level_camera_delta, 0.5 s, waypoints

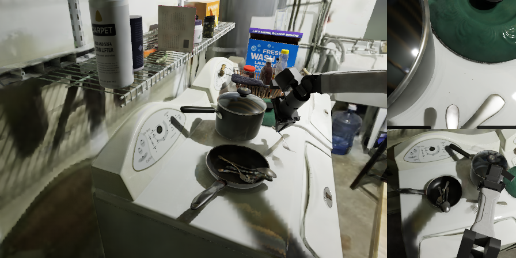R 344 473 832, -8 79 60, 99 -3 17, 7. Camera 537, 3 51 86, 100 -6 0

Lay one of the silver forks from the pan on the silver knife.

R500526505499495501493
